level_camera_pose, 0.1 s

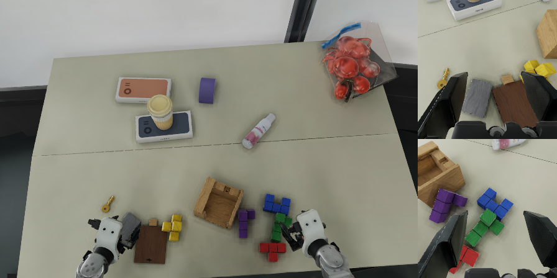R 200 934 213, -35 57 75, 91 0 42, 61. L -227 933 207, 29 54 79, 94 1 -35, 60. Camera 1058, -2 90 43, 100 2 0
R550734303465557575591500542061 L443733302529554579594501465060

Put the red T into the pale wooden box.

R550734304465556575591501542060 L445733302530556577593501463060
